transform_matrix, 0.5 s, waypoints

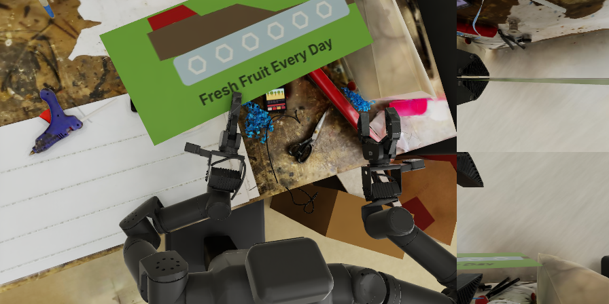R 460 -347 291, 100 8 3, 3 0 -100, 106. L 489 39 206, 99 -16 -2, 2 0 100, 4. Camera 299 200 1066, 3 -16 -99, 0 -99 16
right matrix: 0.083 0.032 0.996 0.460 -0.997 -0.003 0.083 -0.347 0.006 -0.999 0.031 0.291; gripper: 0.106
left matrix: 0.158 0.016 0.987 0.489 0.987 -0.002 -0.158 0.039 -0.001 1.000 -0.016 0.206; gripper: 0.004

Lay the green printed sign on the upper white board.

right matrix: 0.078 0.005 0.997 0.458 -0.997 0.004 0.078 -0.350 -0.003 -1.000 0.006 0.284
left matrix: 0.158 0.017 0.987 0.490 0.987 -0.003 -0.158 0.039 0.001 1.000 -0.017 0.206; gripper: 0.000
